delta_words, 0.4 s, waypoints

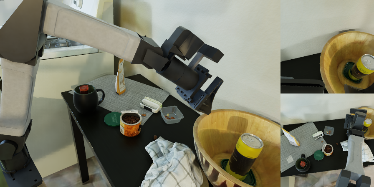R 201 301 444, 81 54 22, 28 -4 -96, 72. Camera 503, 3 52 85, 100 -6 0

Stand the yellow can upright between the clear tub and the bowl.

R right 39 down 7 near 102 tipaway 4 cw 13 tipright 11 open 1
